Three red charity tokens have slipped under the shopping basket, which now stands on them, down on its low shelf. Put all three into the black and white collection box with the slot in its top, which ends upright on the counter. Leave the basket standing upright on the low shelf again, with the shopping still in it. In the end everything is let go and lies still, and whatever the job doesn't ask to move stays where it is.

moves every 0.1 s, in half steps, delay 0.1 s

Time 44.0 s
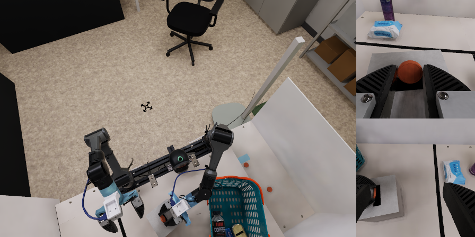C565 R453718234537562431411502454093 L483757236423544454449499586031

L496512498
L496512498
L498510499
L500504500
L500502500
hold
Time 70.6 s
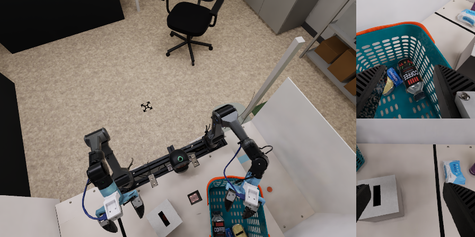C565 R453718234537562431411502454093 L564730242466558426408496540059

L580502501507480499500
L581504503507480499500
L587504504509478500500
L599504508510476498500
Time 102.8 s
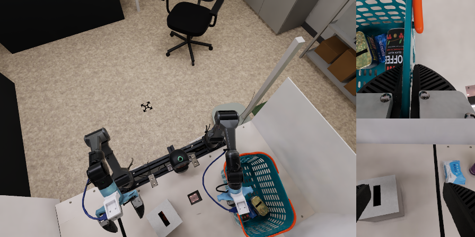C565 R453718234537562431411502454093 L574759252519590461403511478007

L584446518481502484493
L583444518481502484493
L586446519482500482493
L587446522484500483493
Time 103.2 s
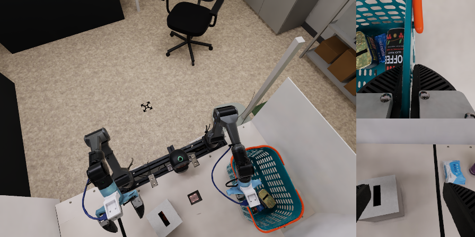C565 R453718234537562431411502454093 L585759259520590462404509472008

L586446519485500481493
L588446520485500481493
L589446523485500480493
L589446523484500479493
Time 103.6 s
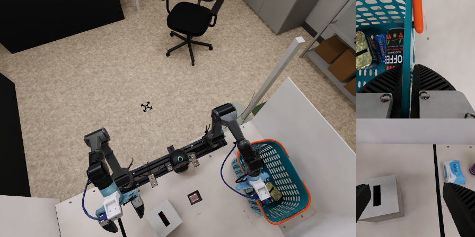C565 R453718234537562431411502454093 L597759266521591463406508466008

L591450524484500477493
L592454525484500477493
L592456520484500477493
L577482510487502476493
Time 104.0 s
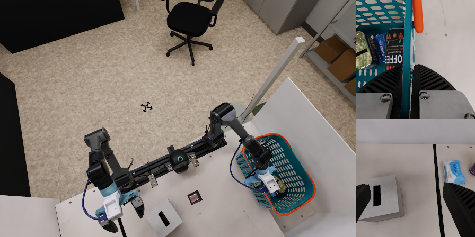C565 R453718234537562431411502454093 L607760274521591464408506460008

L563506499488504474493
L555520491488504474493
L539538488491506478493
L500500500500500500493
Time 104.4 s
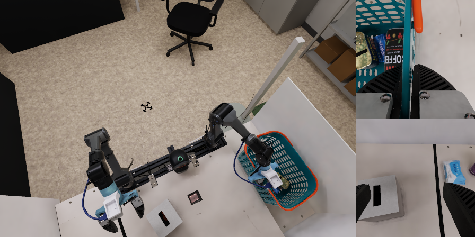C565 R453718234537562431411502454093 L613765277524589462410507457008

L500500500500500500493
L502476496
L505464485490500493493
L508460479489500490493
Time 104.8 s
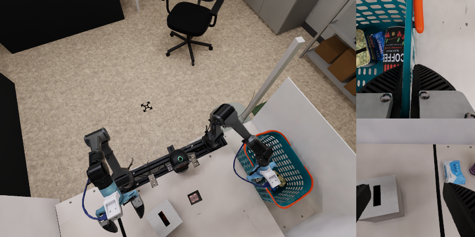C565 R453718234537562431411502454093 L613770280521592467410505457007

L508460479489500490493
L511472477488502488493
L517482475485502484493
L521494475485504480493
L524500474485504480493
L526508470486504478493
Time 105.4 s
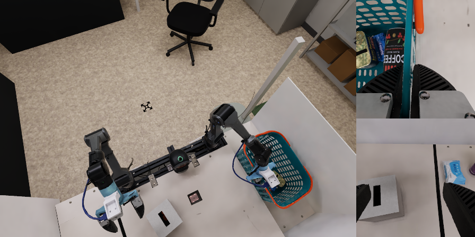C565 R453718234537562431411502454093 L613772280523591465410506457008

L526520475488504479493
L524530474489506481493
L526530470486506482493
L525526466485506481493
